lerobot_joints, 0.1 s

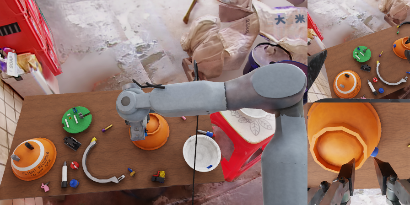R joints -139 -81 99 95 -7 5 -69, 466 68 586, 26 1 -97, -2 100 0, 28. L joints 36 82 28 -104 -118 5 72, 297 462 1017, 75 -27 -60, -36 -93 -2, 101. Camera 103 31 1381, 50 -4 -87, -8 -100 0
{"right_j1.pos": -139.4, "right_j2.pos": -80.8, "right_j3.pos": 99.4, "right_j4.pos": 94.5, "right_j5.pos": -6.5, "right_j6.pos": 4.7, "right_j7.pos": -69.2, "right_grip.pos": 28, "left_j1.pos": 35.6, "left_j2.pos": 81.8, "left_j3.pos": 28.2, "left_j4.pos": -103.7, "left_j5.pos": -118.3, "left_j6.pos": 4.6, "left_j7.pos": 71.5, "left_grip.pos": 100}

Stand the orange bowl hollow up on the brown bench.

{"right_j1.pos": -139.7, "right_j2.pos": -81.4, "right_j3.pos": 99.4, "right_j4.pos": 93.9, "right_j5.pos": -6.4, "right_j6.pos": 4.8, "right_j7.pos": -69.3, "right_grip.pos": 28, "left_j1.pos": 35.6, "left_j2.pos": 81.8, "left_j3.pos": 28.2, "left_j4.pos": -103.7, "left_j5.pos": -118.3, "left_j6.pos": 4.6, "left_j7.pos": 71.5, "left_grip.pos": 100}
